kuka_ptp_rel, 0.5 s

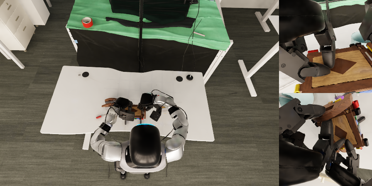R joints -55 -33 45 30 -31 -51 20, 301 -25 155, -1 4 -100, 0 100 4, 10, tips 4 74 128, 3 92 123, -44 44 62. L joints -22 35 -26 -7 37 9 -26, 301 81 131, -3 -19 -98, -81 58 -8, 0, tips 19 -79 125, 19 -80 127, -33 -36 59. Camera -133 37 1129, 50 -3 -87, -1 -100 2

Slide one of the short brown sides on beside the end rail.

R: PTP_REL {A1 -0.68, A2 0.51, A3 0.24, A4 1.48, A5 -0.28, A6 -0.56, A7 -0.50}
R: GRIP(0.0)
L: PTP_REL {A1 -0.12, A2 -0.06, A3 -0.06, A4 0.10, A5 0.00, A6 0.03, A7 0.00}
